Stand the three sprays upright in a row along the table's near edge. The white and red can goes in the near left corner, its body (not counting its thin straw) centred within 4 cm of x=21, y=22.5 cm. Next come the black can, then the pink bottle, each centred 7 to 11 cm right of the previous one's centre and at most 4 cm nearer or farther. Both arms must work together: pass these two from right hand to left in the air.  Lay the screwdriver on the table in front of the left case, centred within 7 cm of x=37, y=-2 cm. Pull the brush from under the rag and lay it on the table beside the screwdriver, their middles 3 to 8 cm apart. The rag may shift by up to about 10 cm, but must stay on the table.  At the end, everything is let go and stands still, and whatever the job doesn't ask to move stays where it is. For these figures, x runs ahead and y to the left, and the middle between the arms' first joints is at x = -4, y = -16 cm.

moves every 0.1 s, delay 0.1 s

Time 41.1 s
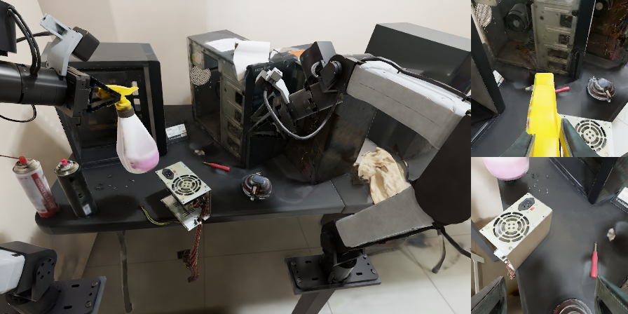C538 R517574374420559516516495599054 L444553359552541575582500443016

R551527483495513481485 L462534489495478501490
R551526484495512481500 L467543494496484501490
R551526485495512481500 L475548500497490501490
R551526486495511482500 L486549504497496502490
R551525486494511482500 L496543505
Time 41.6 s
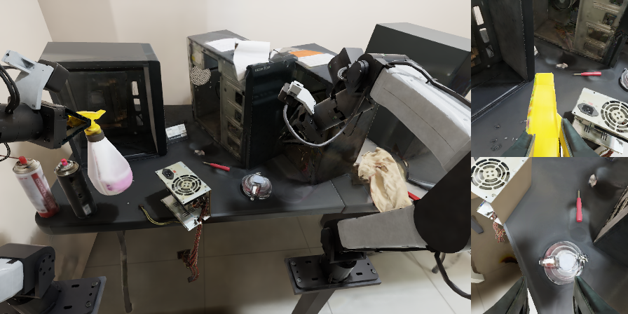C538 R535579371437572528531490595032 L430567353532545583594498465016

R550524486494511482500 L498536506504503501490
R535520487494507487500 L499520507506502501490
R531519487495506488500 L498516507506502502490
R529518488495505489500 L499513508507502502490
R530517489495506490500 L498517507506502502490
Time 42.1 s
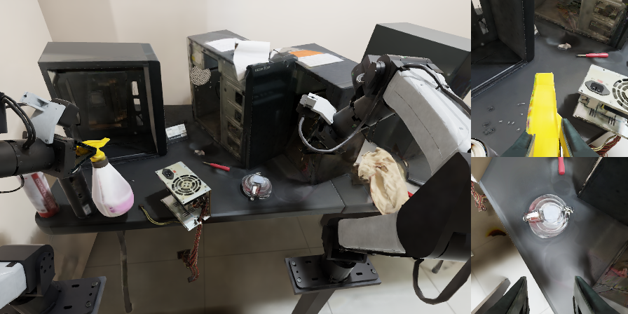C538 R550583369454581535540484590032 L429582352532547582594496465016

R523514490495504492500 L498514506504502502490
R515513490495503494500 L499510506504502502490
R509511491495502496500 L500507506505502502490
R507510491495502497500 L499508506505502502490
R506510492495502498500 L498508505504501502490
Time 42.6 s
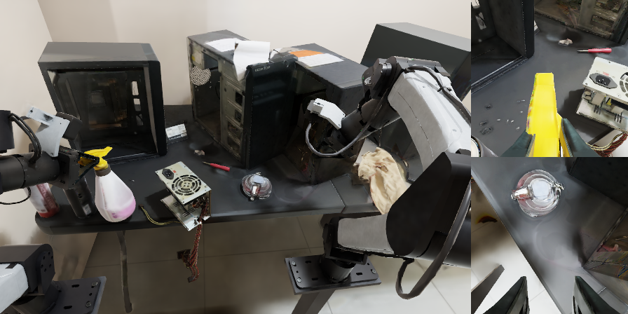C538 R557585369462584537542480588032 L428589353533546582593497464016

R506510492495502499500 L498507505504501502490
R506509492495502499500 L499506505504501502490
R506509492495502499500 L499506505504501502490
R504509492495502499500 L499506505503501502490
R504508493495502499500 L498503505503501502490
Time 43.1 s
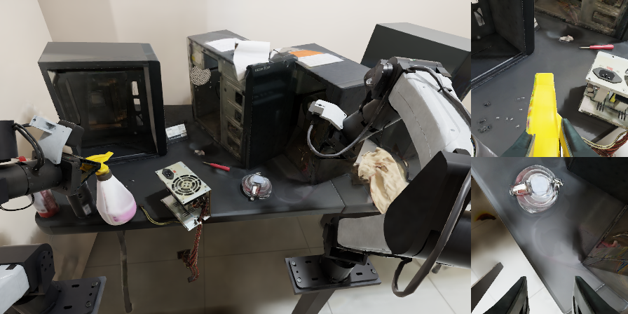C538 R558585369463585537543480588032 L428592353533546583593497464016

R503508493495502499500 L499500505503501502490
R503508493495502499500 L499499505503501502490
R503508494496502500500 L500500504503501502490
R502505495497502500500 L500500504503501502490
R501502497 L500500504503501502490
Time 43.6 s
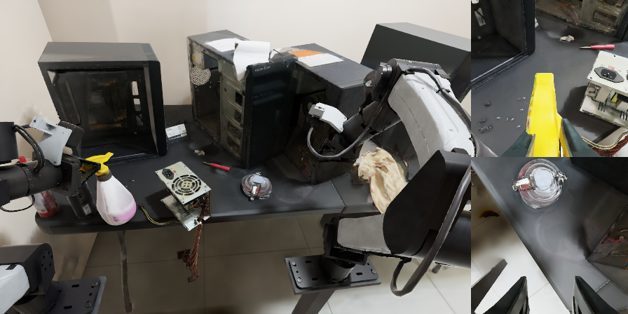C538 R559587367464586535544483588032 L428593353533545583593498464016

L500499503
L500499502
hold
hold
hold
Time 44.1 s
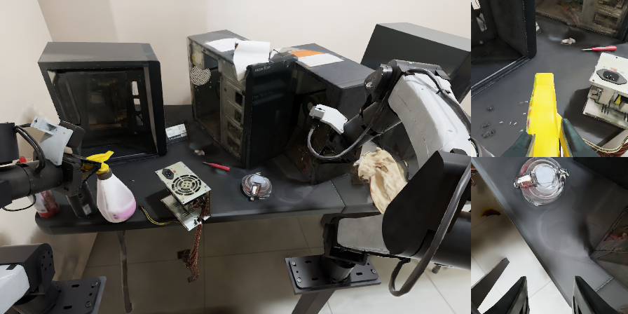C538 R559587367464587534544483588032 L427593354533543584593500463016

hold
hold
L499501500499499499540
L499501500499499499540
L500501500499500499532
L500505498497500499500
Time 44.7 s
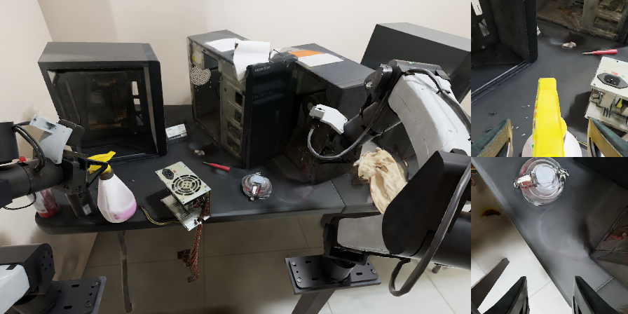C538 R559587367464587534544483588032 L427591355533541585593501463055

L500506497496500499500
L499506498496499499500
L499506498496499500500
L499506498497499500500
R508502502500502499500 L499490497497504503500
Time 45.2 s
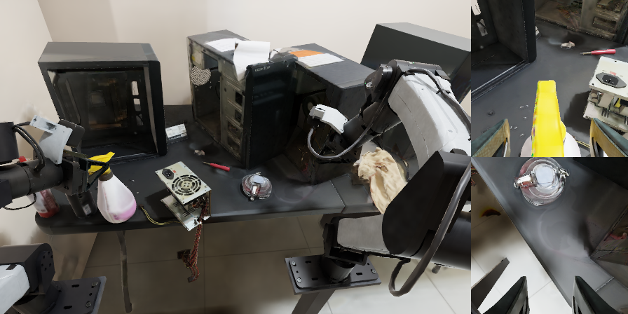C538 R559587367464587534544483588032 L428592354533542584593501463057

R517504502500503499500 L499473496498509506500
R522506502499504498500 L499459495499514508500
R527510502498504498500 L511455500501521510500
R528512501497503498500 L522463503500527512500
R532513501497504498500 L533481511499528512500
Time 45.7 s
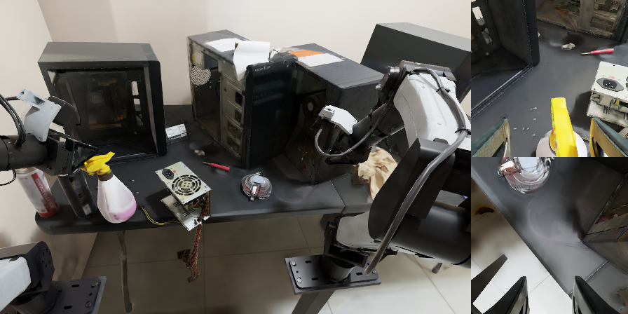C538 R567589368469588537552483584032 L425580356537547580589506455057

R532513501497503498500 L537493517499525512500
R533513501498503498500 L538500522500521511500
R534513501498503497500 L532498528503517512500
R535513502499503496500 L528494534506515512500
R535513503498503496500 L527493536508514512500
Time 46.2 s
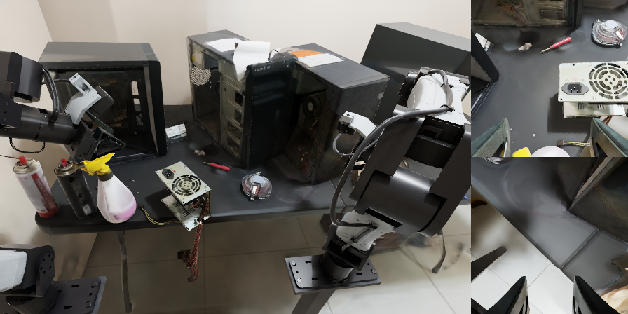C538 R581593368475590537562485577032 L440580363555559560568509428057

R536513503498503496500 L529496536508515511500
R537513503498504496500 L530497535508516511500
R539512504499504495500 L530500534508517511483
R540510504499505494500 L530504533507517511483
R541509505499505494500 L529509531506517511490
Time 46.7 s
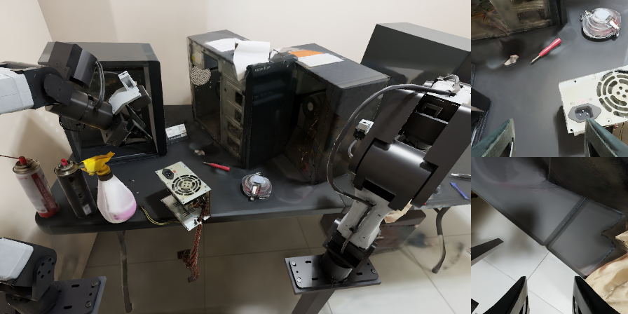C538 R594598369481591536569486572032 L452584376559566547550516415046

R542508505499505494500 L529512530506518510500
R543507505499505494500 L528516528506518510500
R543507505498505494500 L528519527505518510500
R542508504498504495500 L529521525505519510500
R542508504498504496500 L528522525504519510500
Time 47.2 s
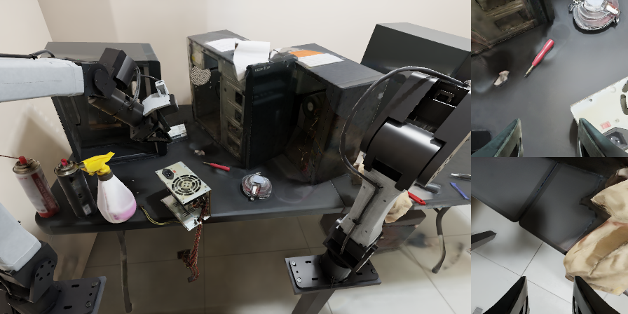C538 R608603370487593535575486565032 L463593388560573534528521406040

R542509503497503498500 L527525522503519510500
R542509503497502500500 L526527520502519510500
R541509502496501501500 L526528518501519511500
R540510501496500501500 L526529518501519511500
R538510500496500502500 L526530517500519511500
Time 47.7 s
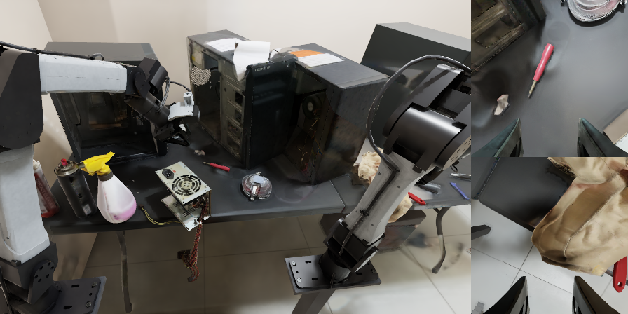C538 R624607372489594532579489560032 L473603399558578522504524403040

R536511499495500503500 L525532515499519512500
R534512498494500504500 L524534513499519512500
R532514497494500505500 L523536511498519513500
R530516497494500505500 L522538506497518512500
R527517497494500505500 L521539503497516511500
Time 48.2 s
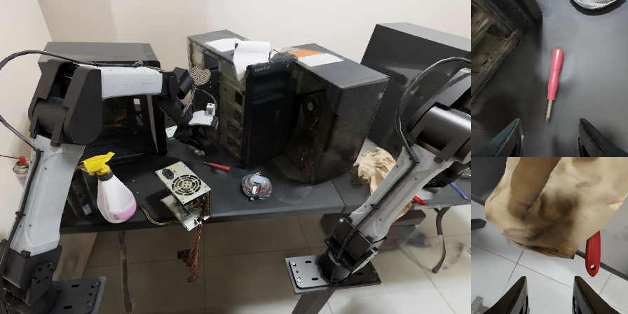C538 R640611374488595528582493558032 L484614410553584512480526405040

R517513496495499504500 L513531495496511509500
R512514497496499504500 L511529492496507507500
R510514498496499504500 L510525492497504505500
R512515499497499504500 L512524496498503503500
R510515498497499504500 L512523497498502502500
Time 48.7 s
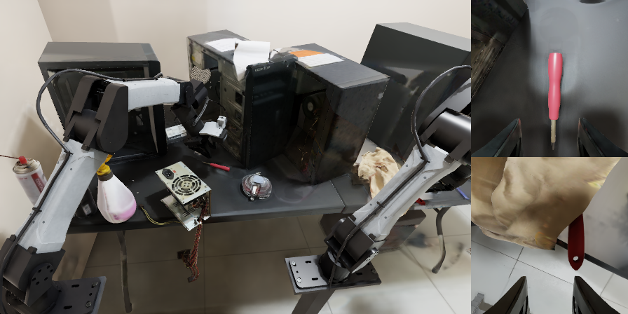C538 R648615375486596526582497556032 L489625412548588505469522407040

R507515498497499503500 L511520498
R506513498498498503500 L509515498
R506512499498498502500 L508511498
R506513500498498502500 L507511497
R505513500 L507512497
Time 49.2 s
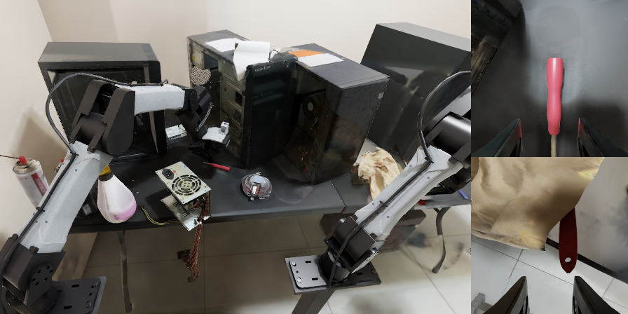C538 R651619376484596524583499556032 L491629412548588504468522408040

R506512501 L507514496
R507512501 L507515495498501502500
R506510501 L506513495498500502500
R504508500 L505510495498500502500
R503507499 L504510495498500502500
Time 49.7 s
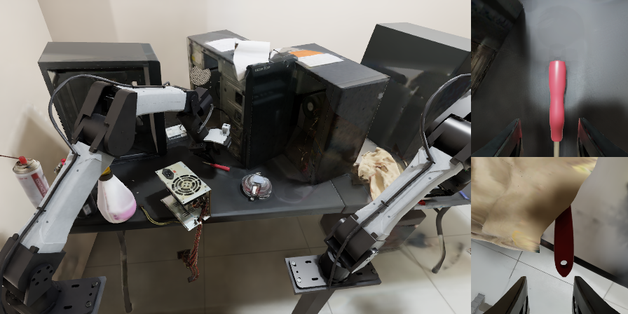C538 R652622377484596524583500556032 L492630413548588505468523408040

R502506499 L504510494497500503500
R502506499 L504510494497500503500
R502506499 L503509494498500502500
R501505499 L501505495
R500503498 L499502497
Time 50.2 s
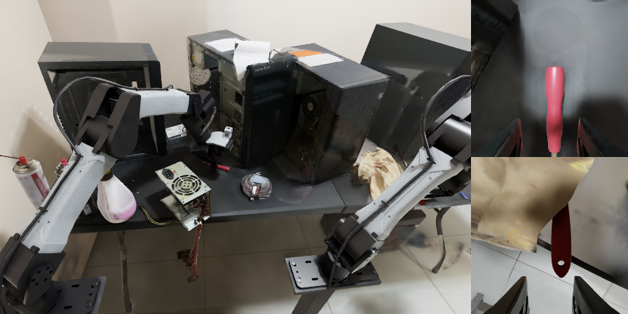C538 R653623377484596524582500557032 L494632412547588504467521408040

R499501498 L497501499
L497501498
L498501498
L498500499
L499497501
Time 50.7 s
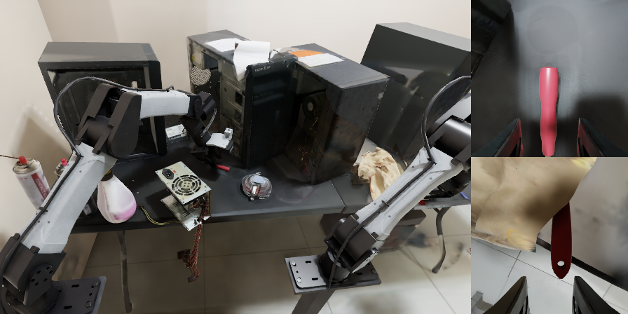C538 R653623377483596523582500558032 L493634411546589503467520408040

L500496502
L500496501
L500496501
L500497501
L501497501
L501497501
L501497501
L500497501
L500497501
L501497501
L501497501
L501497501
R501505509 L502501501
R502510517 L504506502500501500500
R502510516 L505510502
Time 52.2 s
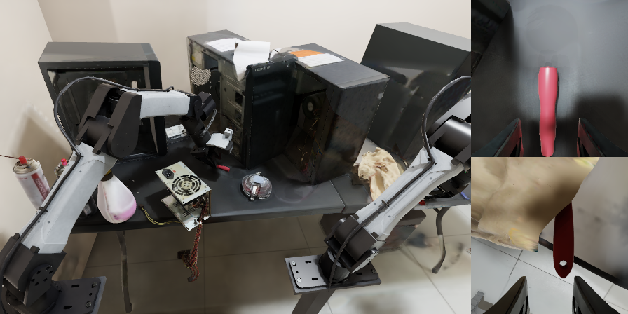C538 R653624377483596523582501558032 L493634411546589503467520408040

R501509513 L505514503500502500500
R500509509 L505517503
R501511507 L505520502
R501515507 L505523501
R500518506 L504524500
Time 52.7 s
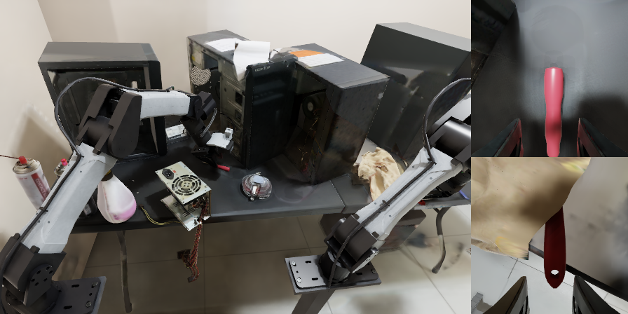C538 R654626379483596523582501557032 L494634412547588504467522408040

R497518505 L504524499
R496518504 L503525498498502501500
R496516504 L502527497497502501500
R497516504 L502526496497502502500
R497516505 L502526495497502502500
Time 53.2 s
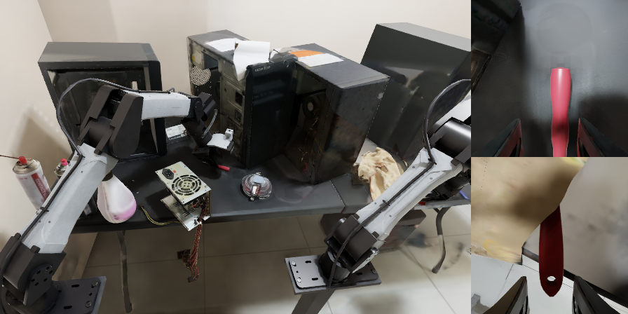C538 R654629379484596523582500557032 L495635413547588505467523408040

R496517504 L501525494497502502500
R495516504 L501523495497502502500
R495514504 L501522494497502502500
R496511504 L501521494497502502500
R496510504 L501519495497501502500
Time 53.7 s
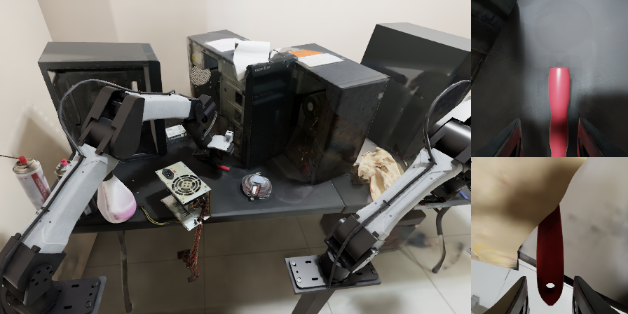C538 R655632379484596523582500557032 L495637413547588505467523408040

R495509504 L501513496
R495509504 L500510497
R495508503 L500510497
R497505503 L500510497
R499502501 L500510497
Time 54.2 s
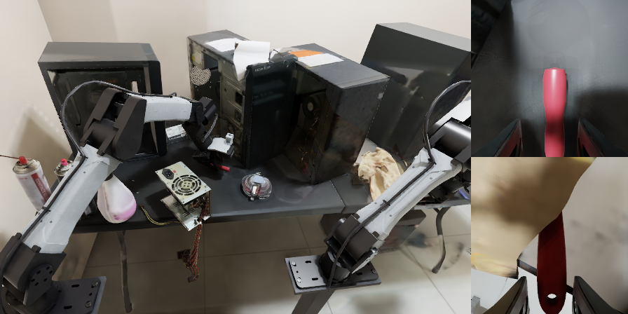C538 R654633380483596523582501557032 L495639413547588504466522408040

R499502501 L500510497
R499502501500500500468 L500510497498501501460
R499502501500500500468 L500510497498501501460
R498502500500500501483 L500508497498501501484
R498502500500500501483 L500507497498500501488
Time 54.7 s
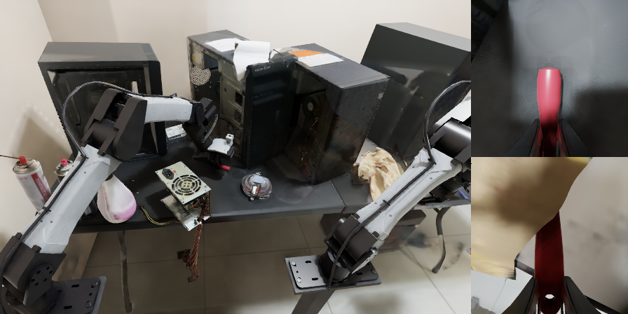C538 R654633380484596523582500557018 L495639413547588504466522409013

R498502500500500501483 L500507497498500501488
R498502500 L500507497498500501488
R498502500 L500507497
R498502500 L500507497
R498502500 L500507497
R498502501 L500507497
R498502500 L500507497
R498502500 L500507497
R498502500 L500507497
R498502500 L500507497
R502499495 L496492496498495500490
R506496490500501501490 L493478494498489500490
R509493486500502501490 L489464492498484501490
R508493487 L490463493498486501490
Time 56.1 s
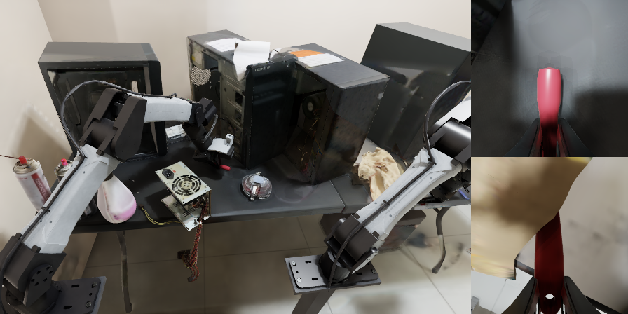C538 R654633380484596523582500557018 L494639412547588504469521407013

R521492480500504500490 L480458495500484500490
R532492475500505500490 L472452498503481498490
R538492466500507499490 L461452497504479498490
R536493459500508498490 L458452505507478496490
R525493453499509498490 L454457510509478496490
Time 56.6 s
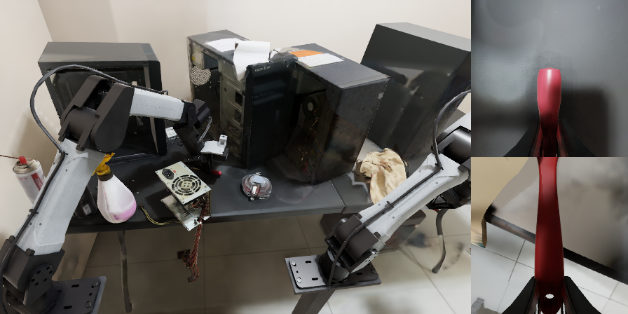C538 R662633373484595525586502551018 L486636402541591503484510402013

R519493451499510498490 L452464510509478496490
R515493451499510498490 L454467507508479497490
R512492450499510498490 L456466506509480497490
R513490449499510497490 L456468505508480497490
R515487448498509495490 L456472504508480497490
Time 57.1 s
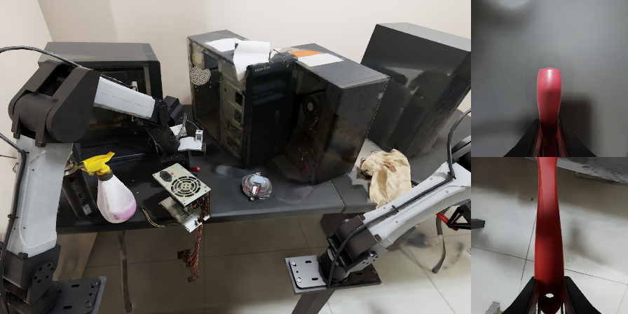C538 R667635357484594529593505537018 L468633399538592513508511401013

R514485460497506494490 L468474506508484497490
R511484476497502494490 L476483509508488497490
R509482489498499493490 L483488511508491497490
R508482495498498494490 L483491510508492497490
R508482495498498494490 L484489511508492498490
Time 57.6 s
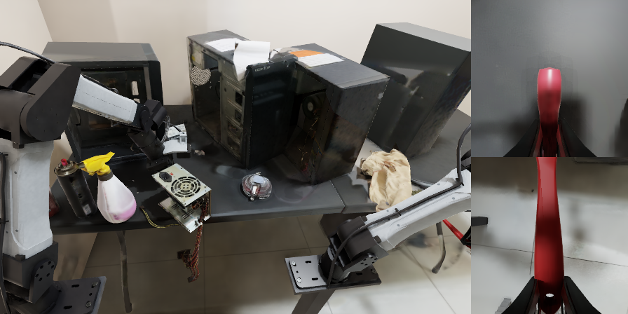C538 R669636346486595529596506528018 L457636396536592517521509403013

R507482495498498494490 L488487513509493498490
R507483495499498494490 L492485514509494497490
R507484497500499495490 L493486514509495497490
R505488499501500496490 L492487513508495498490
R503493500 L491489510506495498490
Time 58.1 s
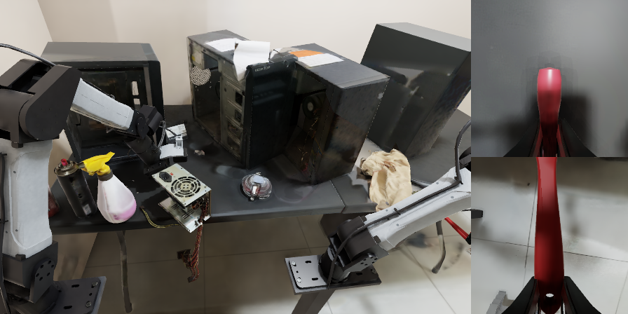C538 R670633345490596526595502530018 L455639396536591520525511404013

R500498500 L490492508505495499490
L489494507504494499490
R499501501 L489494507504494500490
R499501502 L489494506503495501490
R499501502 L489494505503495501490
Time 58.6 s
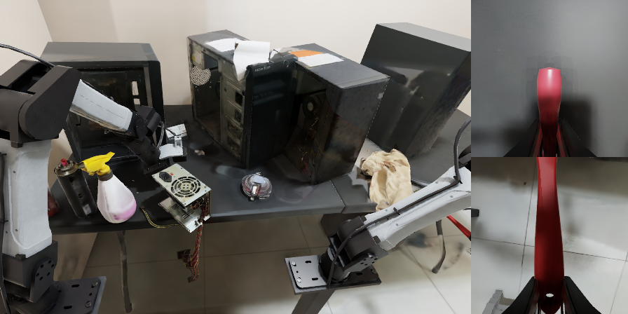C538 R671631345491596526595500530018 L455639397538590522526512404013

R499501502 L488494505503495501490
L489494505503495501490
L489494505503495502490
L488494505503495502490
L488494505503495502490
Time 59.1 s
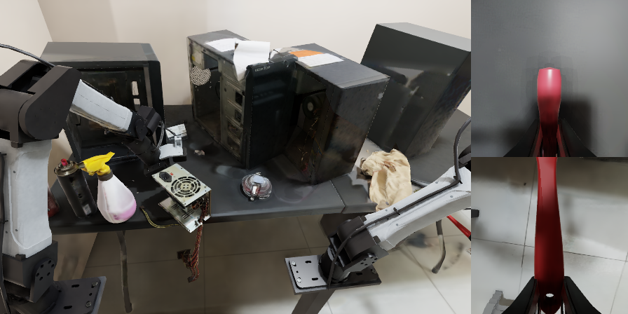C538 R671631345491596527595500530018 L455639397538590522526512404013

L489494505503495501490
L489494505503495501490
L488494505503495502490
L488494505503496502490
L488494505503496502490
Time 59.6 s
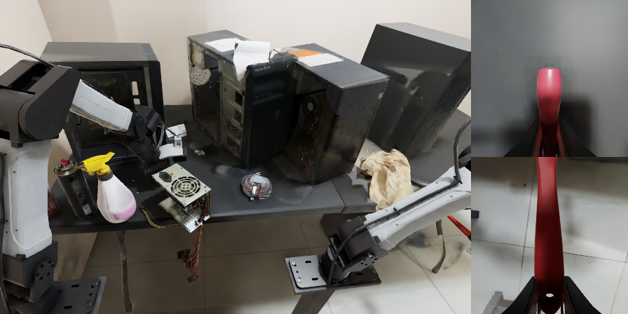C538 R671631346491596527595500530018 L455639397538590522526513404013

L488494505503496502490
L489494504503496501490
L490494504503496501490
L490494504502496501490
L490494504502496501490
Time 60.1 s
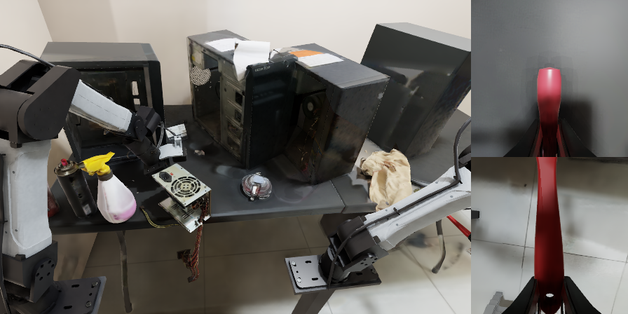C538 R671631346491596527595501530018 L455639397538589523526513404013

L490494504502496501490
L491494503502497501490
L493494502501497501490
L494494501
L496494501
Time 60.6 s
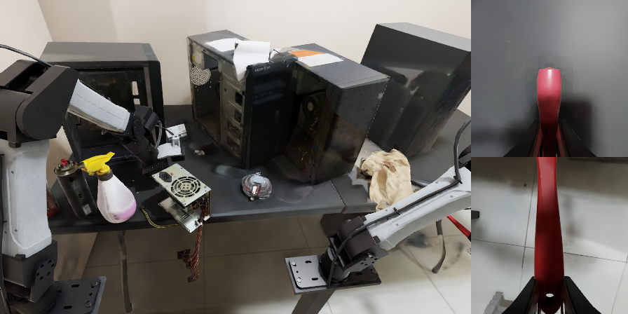C538 R671631346491596527595501530018 L453639398537589525529514405013

L498494500
L499495500
L501495500
L503495500
L503496501
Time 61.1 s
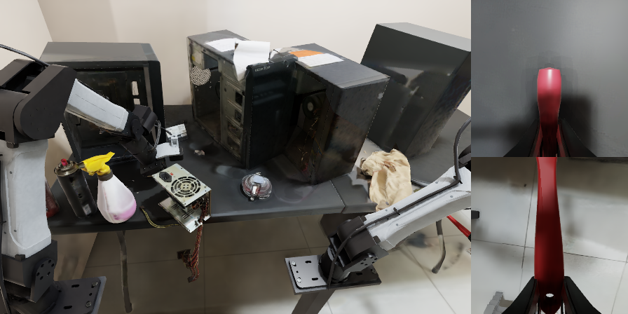C538 R671631346491596527595501530018 L451639398535590525530515406013

L504496502
L504496502
L504496503
L504496503
L504497502
